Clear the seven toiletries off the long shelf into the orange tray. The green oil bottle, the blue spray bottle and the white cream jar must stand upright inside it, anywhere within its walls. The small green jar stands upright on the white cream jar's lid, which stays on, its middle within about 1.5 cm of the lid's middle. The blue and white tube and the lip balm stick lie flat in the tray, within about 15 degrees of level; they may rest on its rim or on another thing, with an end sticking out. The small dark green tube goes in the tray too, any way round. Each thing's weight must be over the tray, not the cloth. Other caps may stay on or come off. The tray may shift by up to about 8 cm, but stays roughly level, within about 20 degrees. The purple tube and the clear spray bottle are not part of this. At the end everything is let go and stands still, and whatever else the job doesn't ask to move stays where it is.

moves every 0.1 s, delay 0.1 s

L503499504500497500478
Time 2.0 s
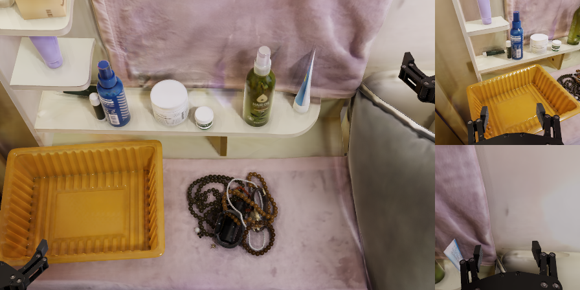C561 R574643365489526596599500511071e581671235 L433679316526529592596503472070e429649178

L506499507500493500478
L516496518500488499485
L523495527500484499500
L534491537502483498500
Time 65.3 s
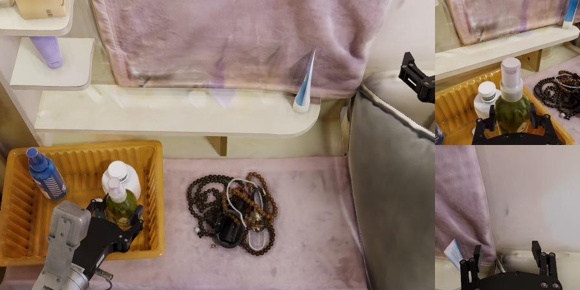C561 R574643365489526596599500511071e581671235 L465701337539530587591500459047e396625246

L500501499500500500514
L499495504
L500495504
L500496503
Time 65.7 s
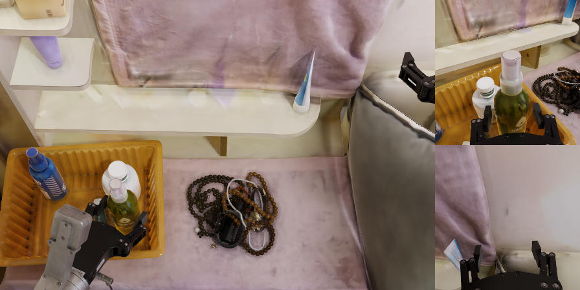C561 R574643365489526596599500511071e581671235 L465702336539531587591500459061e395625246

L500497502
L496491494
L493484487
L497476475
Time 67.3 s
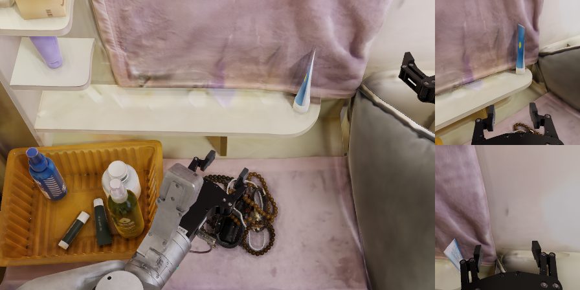C561 R574643365489526596599500511071e581671235 L508684348552517584585500447051e411638261

L541498543504505497500e541520521
L537499539503503498500e540517517
L533501535
L528502524
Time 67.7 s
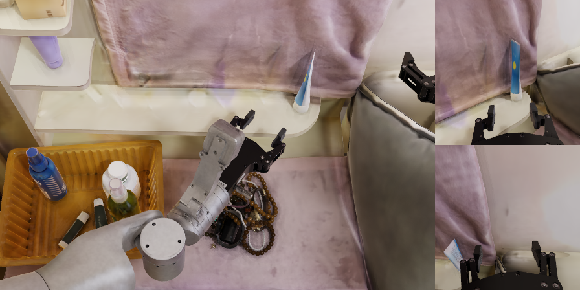C561 R574643365489526596599500511071e581671235 L524684365557511582582500443051e426645269

L522499517
L514501511
L511500508
L505500504
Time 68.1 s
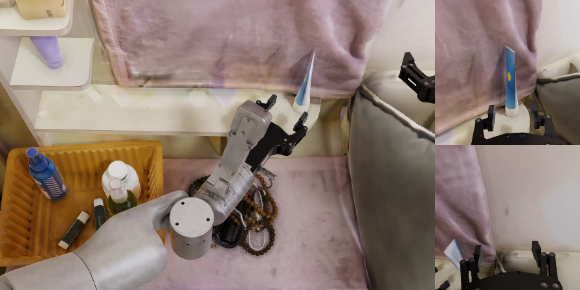C561 R574643365489526596599500511071e581671235 L532684372557510582582500443051e436646274

L502500501
hold
hold
L505501507
L510502515
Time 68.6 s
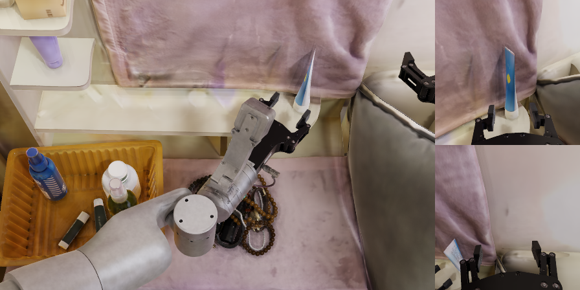C561 R574643365489526596599500511071e581671235 L533685373557510582582500443051e438646275

L515501520
L515501521
L510501513
L508501511
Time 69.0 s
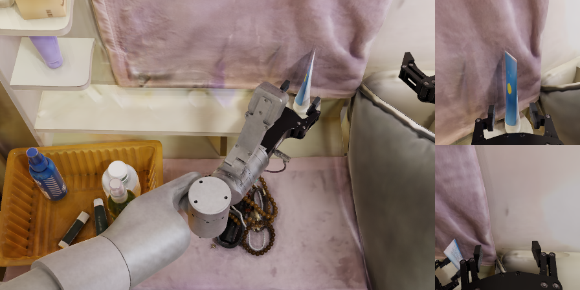C561 R574643365489526596599500511071e581671235 L538685380557511581582500443051e446647277

L508502512
L507499510
L503499504500501500460
L500500501500501500460
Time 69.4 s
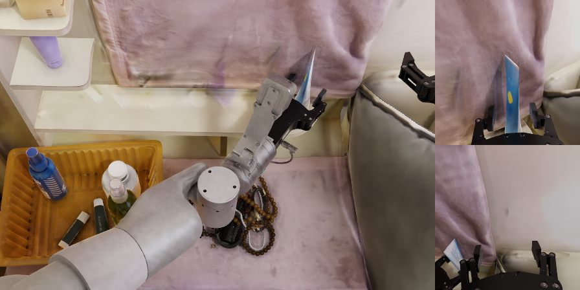C561 R574643365489526596599500511071e581671235 L540686383557511581582500442045e452646279

L499500500500500500461
L499500500500499500479
L500500500500500500479
L501500500500500500479
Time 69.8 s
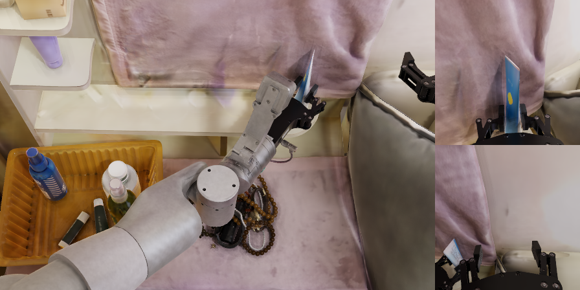C561 R574643365489526596599500511071e581671235 L540686384557510581582500442022e452646279

L500494500
L500488500
L500485501
L499485501
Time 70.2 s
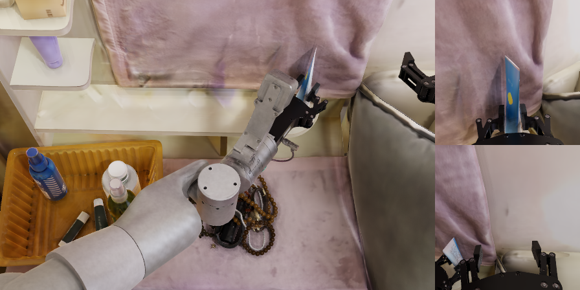C561 R574643365489526596599500511071e581671235 L540683383557511581582500442022e450645279

L499491501
L499495501
hold
hold
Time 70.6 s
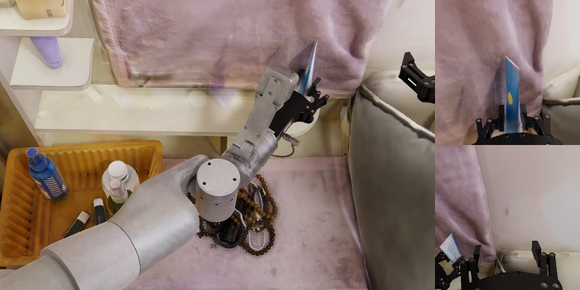C561 R574643365489526596599500511071e581671235 L540681383557511581582500442022e448644279

L492495497
L485491494
L470488494
L460486494
L449486494499500501490
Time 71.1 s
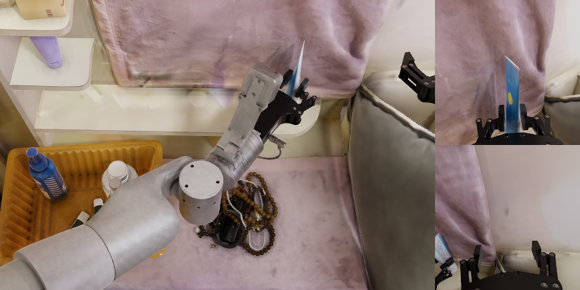C561 R574643365489526596599500511071e581671235 L532677381557511581582500442022e439643278

L447487492498500502490
L445487490494499506490e452486479
L446488488491498509490e454483477
L447488485491498508490
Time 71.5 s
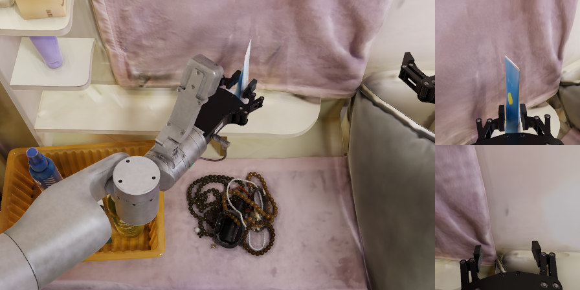C561 R574643365489526596599500511071e581671235 L511673377556520581582501443022e420637271

L447491483490498509490
L447492481490498509490
L448491480491498509490
L449496477491498510490
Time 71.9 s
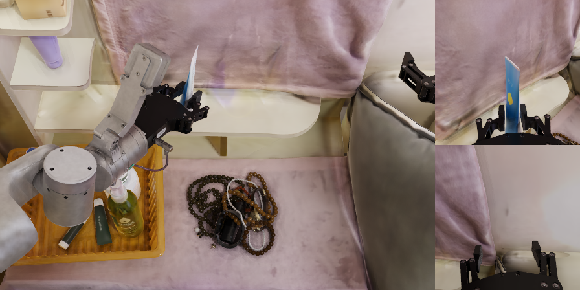C561 R574643365489526596599500511071e581671235 L490671369550539577584503445022e405627261

L450498476490498510490e476481471
L450502475490498509490e480484471
L451506474490497509490
L452513472488497510490
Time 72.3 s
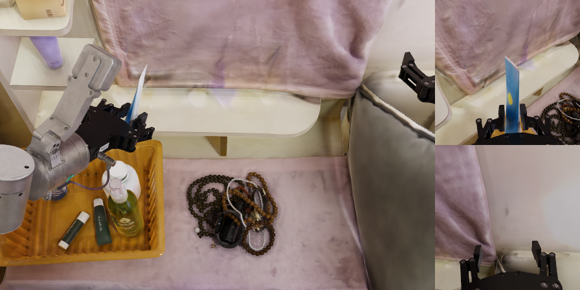C561 R574643365489526596599500511071e581671235 L469672359541557571584506447022e395619250

L454514473488498511490
L455519474488498511490
L457525474488498511490
L462533477487497512490
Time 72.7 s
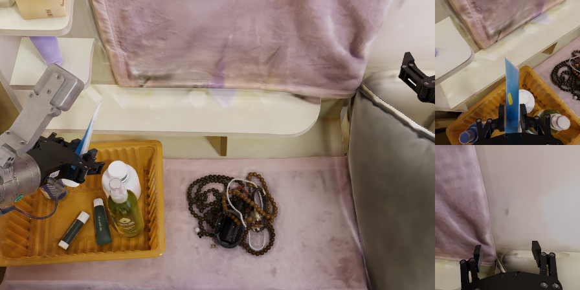C561 R574643365489526596599500511071e581671235 L451679347529574561585509448022e391613243

L464538480486497513490
L471542485486498512490
L476544489486498512490
L483545494486498512490e514522524
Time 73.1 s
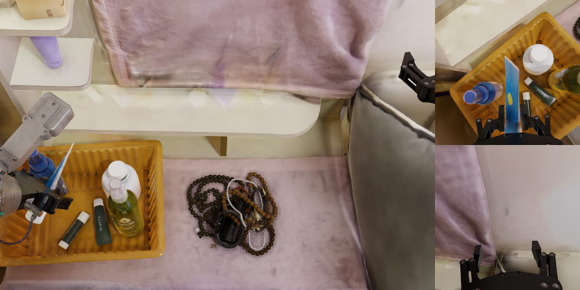C561 R574643365489526596599500511071e581671235 L437695340512588545585514449022e392614244

L487544498487498512490e518524528
L494538500488497509490
L495531501489498509490
L498522503491499508490
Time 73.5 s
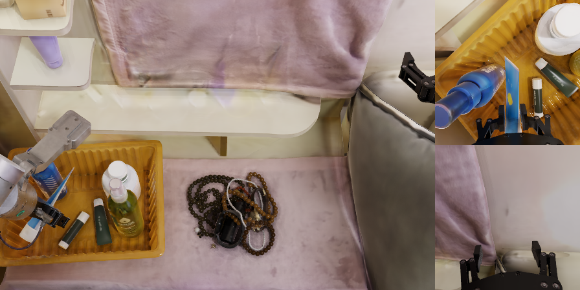C561 R574643365489526596599500511071e581671235 L432711339496596528584518449022e398622255

L499517503492499507490
L500513502495499504490
L500510502498500502490e507494513
L499507500e503490510
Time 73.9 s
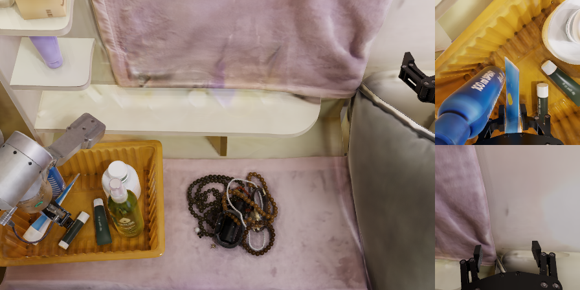C561 R574643365489526596599500511071e581671235 L431717339489598519584519449022e404625262

L498504501
L499503501
L500504499
L500503499
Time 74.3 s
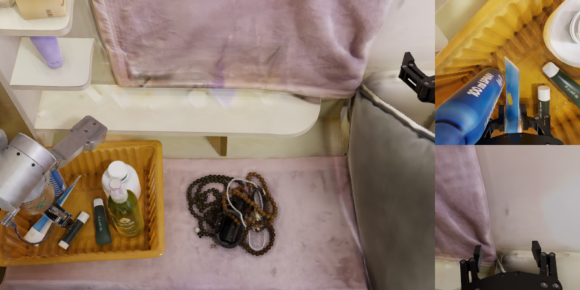C561 R574643365489526596599500511071e581671235 L431719340488598519583520448022e405623264

L500503499e501495504
L500502499e501494504
hold
hold
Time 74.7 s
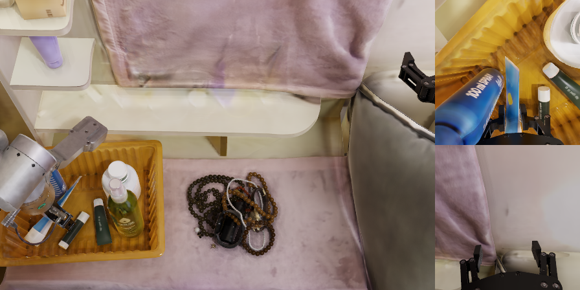C561 R574643365489526596599500511071e581671235 L431719340488598519583520448022e405621265

hold
L500501499499500501521
L500501499499500501521
L500501500500500500518
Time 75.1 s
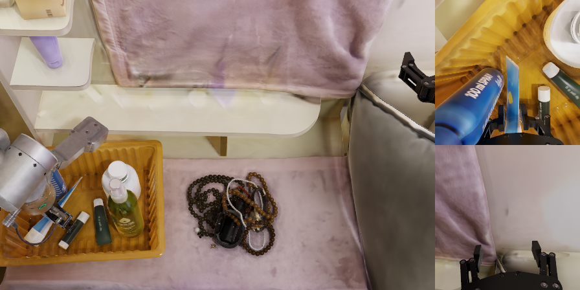C561 R574643365489526596599500511071e581671235 L431719340488598518583520448030e405621265

L499500500500500500505
hold
hold
hold
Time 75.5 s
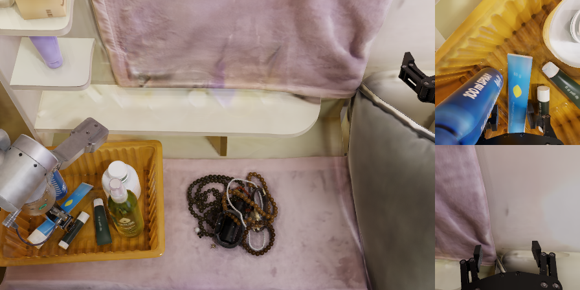C561 R574643365489526596599500511071e581671235 L431720339488598518583520448041e405621265

L500491500
L501483499
L502470499
L503463498
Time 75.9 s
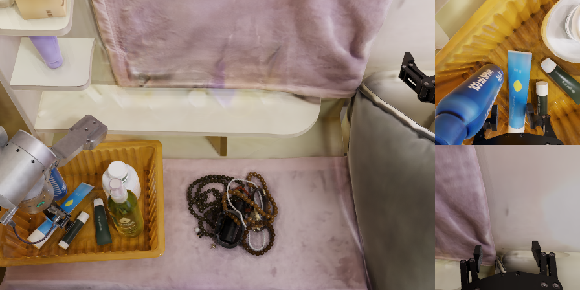C561 R574643365489526596599500511071e581671235 L431715338487598517583520448041e404619265

L503457499e491473497
L504455499e492461500
L500463501
L499473501
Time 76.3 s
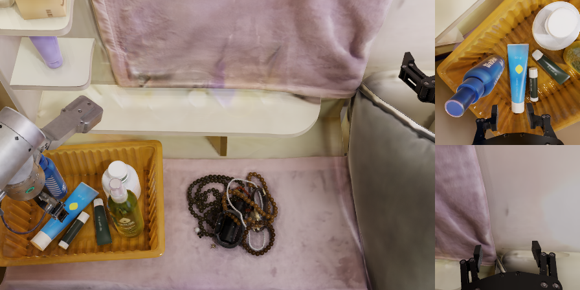C561 R574643365489526596599500511071e581671235 L433700337488598517583519448041e401610264

L499488499
L499495501
hold
hold
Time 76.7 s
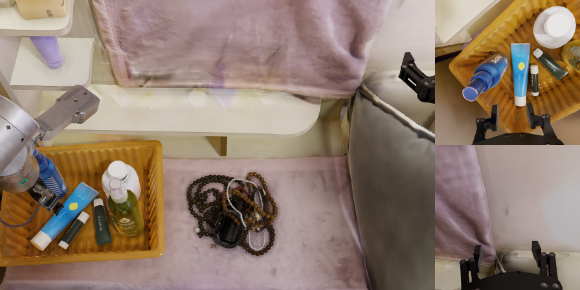C561 R574643365489526596599500511071e581671235 L433695337488598518583520448041e400605263

hold
hold
hold
hold
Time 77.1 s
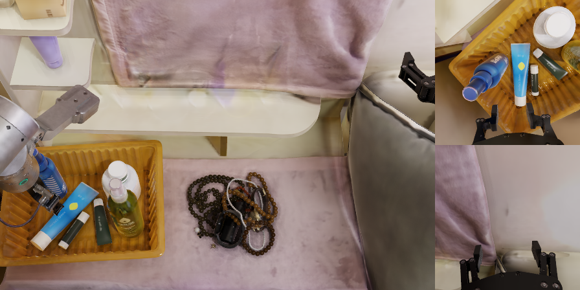C561 R574643365489526596599500511071e581671235 L433695337488598518583520448041e400605263

hold
hold
hold
hold
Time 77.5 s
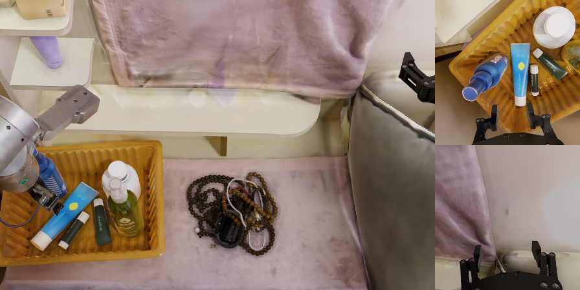C561 R574643365489526596599500511071e581671235 L433695337488598518583520448041e400605263

hold
hold
hold
hold
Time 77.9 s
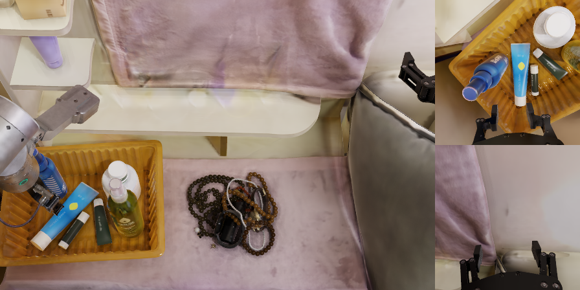C561 R574643365489526596599500511071e581671235 L433695337488598518583520448041e400605263

done
